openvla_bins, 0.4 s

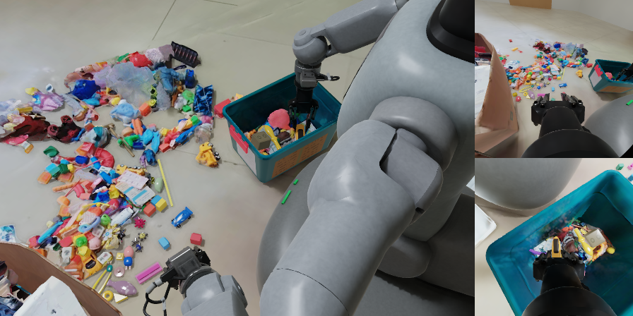R 201 -84 1439, 0 77 64, -100 -2 2, 30. L -132 216 992, -33 -6 94, 81 -53 25, 37. Camera 1202, 0 -58 -82

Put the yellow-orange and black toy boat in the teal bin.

128 128 129 128 128 129 128 128 128 128 128 128 128 100
